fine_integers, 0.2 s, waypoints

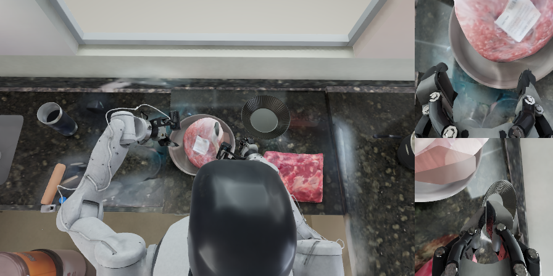R 441 -100 141, 77 21 -60, 63 -29 72, 0. L 466 174 148, 23 -63 -75, -97 -17 -16, 94. Camera 68 30 1164, 35 1 -94, 1 -100 -1
44056,-9950,14121,19444,16024,11540,0,46612,17354,14802,19777,-17746,8954,9386

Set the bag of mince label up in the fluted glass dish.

44034,-7950,12621,18588,16930,10669,0,46617,16854,12802,18900,-19058,8099,9313
